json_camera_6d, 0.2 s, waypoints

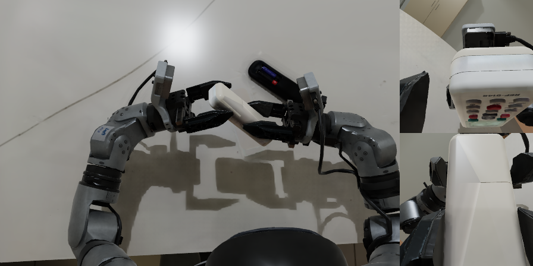R 81 -27 634, -99 -14 -6, 3 -61 79, 49. L 42 -54 621, 95 -23 -22, -2 64 -77, 75. Camera 733, 0 -23 -97
{"right": {"position": [0.081, -0.027, 0.634], "rotation": [0.146, -0.780, -0.608, 0.034, -0.611, 0.791], "gripper": 0.049}, "left": {"position": [0.042, -0.054, 0.621], "rotation": [-0.313, -0.737, -0.599, -0.022, 0.636, -0.771], "gripper": 0.075}}

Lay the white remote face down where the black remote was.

{"right": {"position": [0.083, -0.030, 0.634], "rotation": [0.155, -0.773, -0.615, 0.042, -0.617, 0.786], "gripper": 0.008}, "left": {"position": [0.043, -0.053, 0.621], "rotation": [-0.307, -0.740, -0.599, -0.029, 0.636, -0.771], "gripper": 0.075}}
